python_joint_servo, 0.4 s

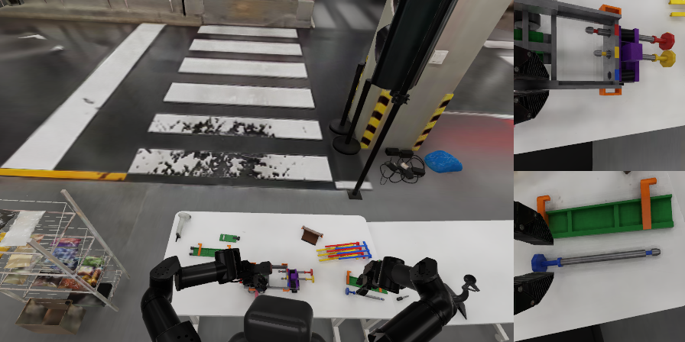R joints -109 -60 160 -86 134 -11 -31, 370 -484 80, 3 9 -100, -95 32 0, 33. L joints -66 36 -97 -100 38 38 -26, 380 -9 87, -2 -51 -86, -100 4 0, 12. Camera -95 78 1398, 69 -4 -72, -2 -100 3
right.servo_j([-1.905, -1.054, 2.792, -1.497, 2.340, -0.186, -0.533])
right.gripper.move(0.033)
left.servo_j([-1.154, 0.626, -1.692, -1.743, 0.666, 0.655, -0.457])
left.gripper.move(0.012)

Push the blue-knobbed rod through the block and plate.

right.servo_j([-1.864, -1.052, 2.784, -1.449, 2.462, -0.107, -0.553])
left.gripper.move(0.000)
